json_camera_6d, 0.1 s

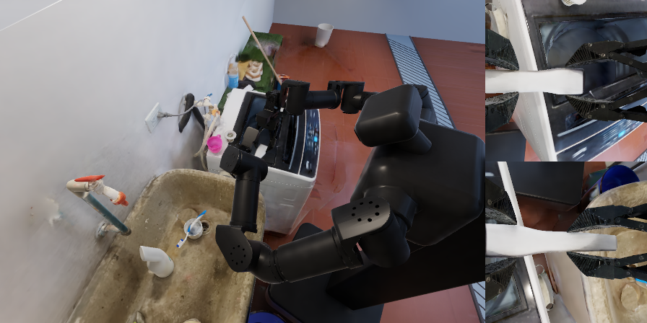R 90 -58 1074, -18 83 53, -88 -38 29, 47. L 46 8 1026, 28 6 96, 88 38 -28, 31. Camera 1018, 0 -61 -79
{"right": {"position": [0.090, -0.058, 1.074], "rotation": [-0.439, 0.415, -0.796, -0.880, -0.379, 0.288], "gripper": 0.047}, "left": {"position": [0.046, 0.008, 1.026], "rotation": [0.385, -0.921, -0.055, 0.880, 0.384, -0.278], "gripper": 0.031}}

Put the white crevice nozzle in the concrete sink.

{"right": {"position": [0.090, -0.058, 1.074], "rotation": [-0.439, 0.415, -0.797, -0.880, -0.378, 0.287], "gripper": 0.072}, "left": {"position": [0.047, 0.008, 1.026], "rotation": [0.385, -0.921, -0.055, 0.880, 0.385, -0.279], "gripper": 0.000}}
